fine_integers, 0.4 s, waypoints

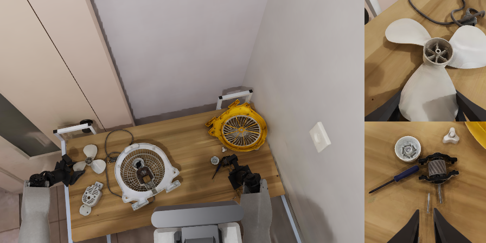R 427 -212 37, 46 24 -85, 45 -89 -1, 18. L 512 494 22, 46 -59 -66, -74 -67 8, 60. Camera 60 27 1429, 42 -2 -91, -8 -100 -1
42681,-21177,3699,-28200,-6745,-7969,1770,51176,49375,2193,23443,-9859,10060,6049

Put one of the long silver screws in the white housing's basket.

43307,-20722,926,-28269,-6779,-7716,1748,51179,49379,2194,23443,-9873,10053,1935
